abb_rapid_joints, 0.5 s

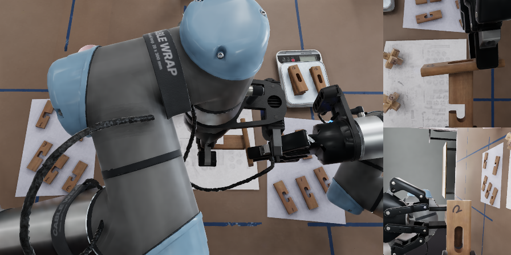R joints 36 -76 94 23 123 111, 318 -146 293, -11 97 -20, 2 -20 -98, 28. L joints -25 -156 -103 -55 -106 19, 342 -52 300, 0 1 -100, -100 1 0, 28. Camera 182 -25 809, 34 -1 -94, 0 -100 1
T_ROB_R: MoveAbsJ [35.7,-76.5,93.5,22.6,123.5,110.8], vmax, fine, tool0;
T_ROB_R: g_MoveTo 27.9;
T_ROB_L: MoveAbsJ [-25.5,-155.6,-103.2,-54.6,-106.0,18.6], vmax, fine, tool0;
T_ROB_L: g_MoveTo 28.1;

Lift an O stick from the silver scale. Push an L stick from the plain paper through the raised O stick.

T_ROB_R: MoveAbsJ [32.2,-76.7,91.1,28.6,115.6,111.3], vmax, fine, tool0;
T_ROB_R: g_MoveTo 0.0;
T_ROB_L: g_MoveTo 0.2;
